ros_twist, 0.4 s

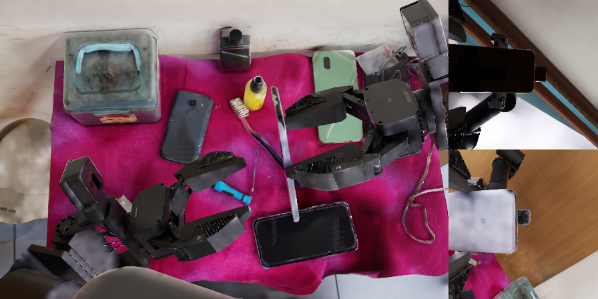R 315 -46 269, -28 93 -24, 78 8 -62, 77. L 280 -21 243, 38 -86 34, -76 -8 64, 82. Camera 157 7 912, 23 2 -97, 7 -100 0

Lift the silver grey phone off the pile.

right_twist: {linear: {x: -0.005, y: 0.003, z: 0.006}, angular: {x: 0.03, y: 0.04, z: -0.04}}
right_gripper: {position: 0.062}
left_twist: {linear: {x: 0.000, y: 0.000, z: 0.000}, angular: {x: 0.00, y: 0.00, z: 0.00}}
left_gripper: {position: 0.082}
